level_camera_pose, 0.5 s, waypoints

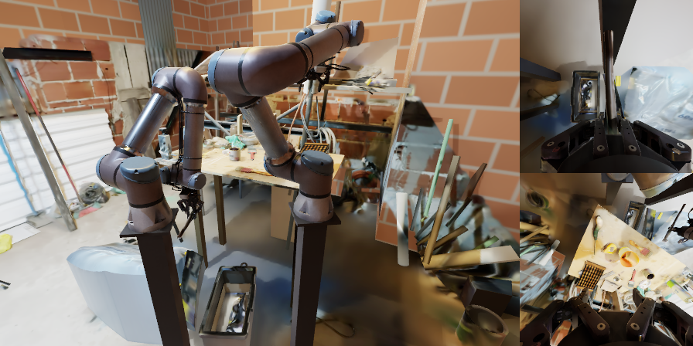R 227 102 1209, -6 88 48, -100 -3 -8, 87. L -358 711 1097, -3 100 -6, -100 -3 9, 27. Camera 1443, 0 39 92, 100 1 0
R557526552494588548400497492087 L411678524497600494400497509027

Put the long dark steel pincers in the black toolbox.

L420689531497600494400497509000
